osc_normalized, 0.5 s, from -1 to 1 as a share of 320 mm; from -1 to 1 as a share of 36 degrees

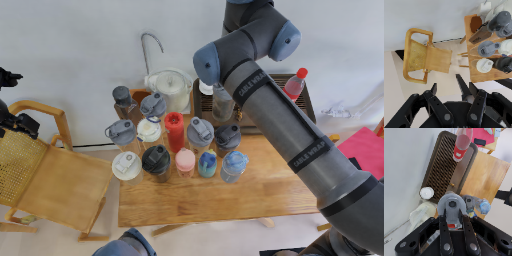R 568 -140 319, 0 0 -100, -94 -35 0, 34. L 397 447 354, 0 1 -100, -14 -99 -1, 87. Camera 63 13 997, 45 -3 -89, -7 -100 0

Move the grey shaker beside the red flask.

[0.005, 0.352, -0.064, 0.000, 0.000, 0.000, 1.00, 0.000, 0.000, 0.000, 0.000, 0.000, 0.000, -1.00]
